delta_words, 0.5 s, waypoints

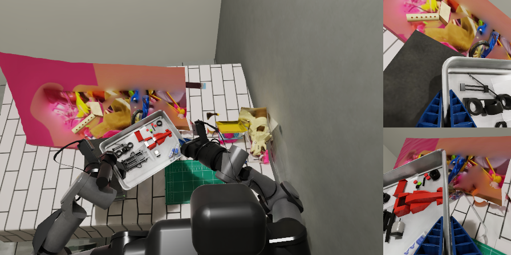R -44 977 408, -62 54 57, 78 37 50, 9. L -345 982 346, -20 72 66, 82 -25 52, 9. Camera 1285, 0 90 43, 100 0 0

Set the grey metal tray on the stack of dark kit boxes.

R left 137 down 13 near 8 ccw 14 close 9 L left 113 down 7 near 78 ccw 14 close 9
